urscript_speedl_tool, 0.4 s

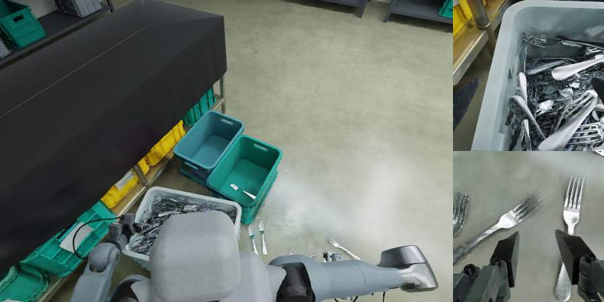R 450 1367 317, 3 90 44, 99 4 -15, 37. L -444 1111 477, 12 61 78, 99 1 -16, 101. Camera 1471, -2 79 62, 100 3 0

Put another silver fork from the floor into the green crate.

speedl(in_tool([-0.065, 0.054, 0.018, -0.13, -0.02, 0.18]), a=5) # right
rq_move(159) # right
speedl(in_tool([0.000, 0.000, 0.000, 0.00, 0.00, 0.00]), a=5) # left
rq_move(0) # left
